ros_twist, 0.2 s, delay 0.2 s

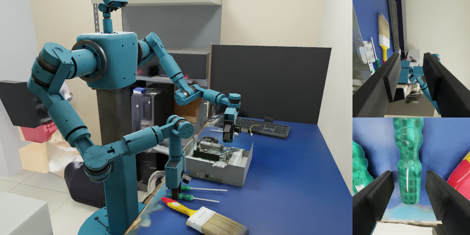R 443 -287 20, 3 0 -100, 8 -100 1, 38. L 586 -56 196, 6 -100 -4, -1 -4 100, 28. Camera 753 -1146 671, -32 88 -34, 94 34 0

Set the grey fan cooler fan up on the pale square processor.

right_twist: {linear: {x: 0.007, y: 0.000, z: 0.054}, angular: {x: 0.00, y: 0.00, z: 0.00}}
right_gripper: {position: 0.039}
left_twist: {linear: {x: -0.003, y: -0.004, z: 0.001}, angular: {x: -0.02, y: 0.01, z: 0.00}}
left_gripper: {position: 0.020}
